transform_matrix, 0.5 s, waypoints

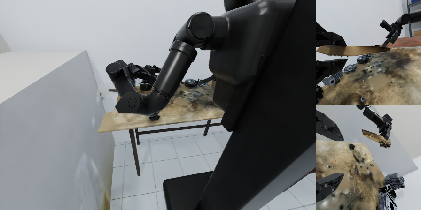R 359 -41 185, -3 94 -33, 84 -16 -53, 84. L 341 261 273, 57 -75 -32, 1 40 -92, 30. Camera -447 413 555, 82 -12 -55, -15 -99 0
right matrix: 0.549 0.835 -0.030 0.359 0.293 -0.159 0.943 -0.041 0.783 -0.526 -0.332 0.185; gripper: 0.084
left matrix: -0.819 0.011 0.573 0.341 -0.522 0.398 -0.754 0.261 -0.237 -0.917 -0.320 0.273; gripper: 0.030

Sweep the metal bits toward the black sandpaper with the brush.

right matrix: 0.550 0.835 -0.030 0.358 0.292 -0.158 0.943 -0.040 0.783 -0.527 -0.331 0.186; gripper: 0.085
left matrix: -0.844 -0.211 0.494 0.423 -0.537 0.296 -0.790 0.198 0.021 -0.932 -0.363 0.243; gripper: 0.000
